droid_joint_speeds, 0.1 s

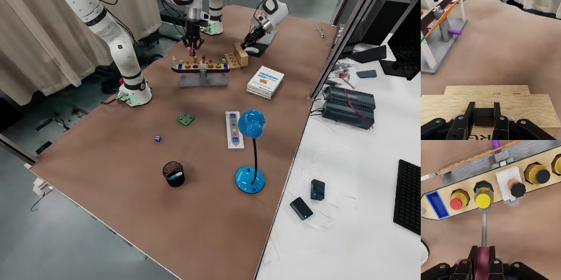R joints 50 -21 4 -144 -11 111 -44, 251 -260 243, 4 -28 -96, 97 23 -2, 18. L joints 20 40 -47 -110 -18 114 126, 409 176 122, -61 -48 -63, -63 78 1, 27. Camera 856 -1152 849, -28 52 -81, 88 47 -1

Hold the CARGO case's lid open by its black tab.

[-0.01, 0.05, 0.01, -0.05, -0.02, 0.11, 0.01, 1.00, 0.00, 0.00, 0.00, 0.00, 0.00, 0.00, 0.00, 1.00]
